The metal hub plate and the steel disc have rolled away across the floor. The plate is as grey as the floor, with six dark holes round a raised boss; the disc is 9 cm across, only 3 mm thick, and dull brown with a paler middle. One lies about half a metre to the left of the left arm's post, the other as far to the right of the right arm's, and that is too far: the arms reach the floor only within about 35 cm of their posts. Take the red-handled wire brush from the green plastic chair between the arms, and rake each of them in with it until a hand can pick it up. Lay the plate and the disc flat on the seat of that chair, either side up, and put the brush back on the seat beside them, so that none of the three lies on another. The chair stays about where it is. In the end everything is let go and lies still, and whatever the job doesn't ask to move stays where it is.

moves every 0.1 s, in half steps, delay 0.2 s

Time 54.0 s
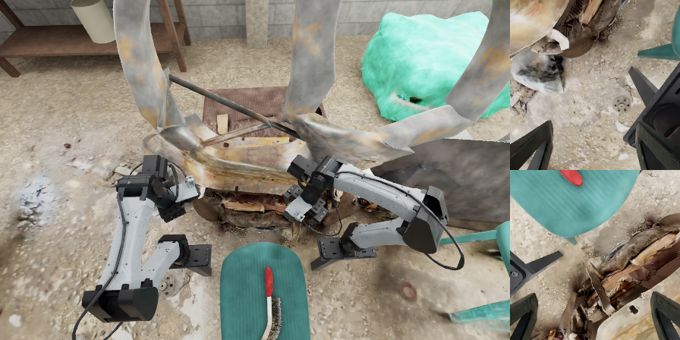C559 R535694316480595475422500563098 L432680322502598522555517419071

R446544428467460511500 L451502490500444502500
R450546428465462509500 L451504490498444502500
R456546425465464509500 L449506492498442502500
R458544423465466511500 L445510494498442502500
R461540421465468511500 L444512497498442502500
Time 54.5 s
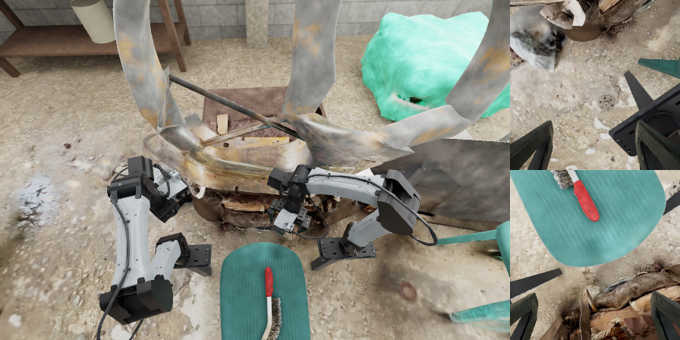C559 R524704304485588454409506540098 L424681321497598521581514443071

R465542419463470509500 L441512495498444502500
R471542418463472509500 L441516495498444502500
R473542418463472509500 L439518493498444502500
R479538417463474509500 L437522491498444502500
R481540417463474509500 L435522489498444502500
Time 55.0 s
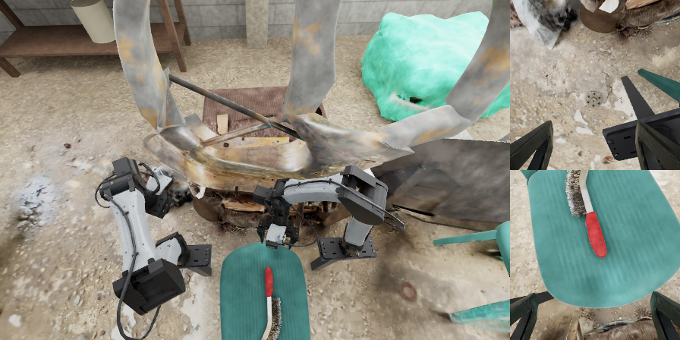C559 R518714290493576436402508520098 L414684322493598519596512475071

R485538417463476511500 L435528487496444502500
R487538417463478511500 L433530485496442502500
R493536418463480511500 L430536480496442500500
R499536418463480509500 L428540476496442500500
R499518442472488506500 L432546474494444500500
